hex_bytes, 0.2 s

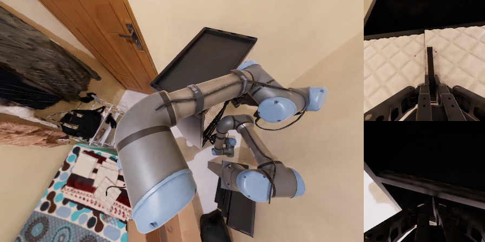R 211 1285 207, -66 72 24, 36 2 93, 11. L 223 526 317, -51 71 49, -70 0 -72, 12. Camera 1598, -9 94 33, 100 10 0

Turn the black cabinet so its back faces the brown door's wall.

8077F7810802810806E217F48048017FF80C7FBFFF
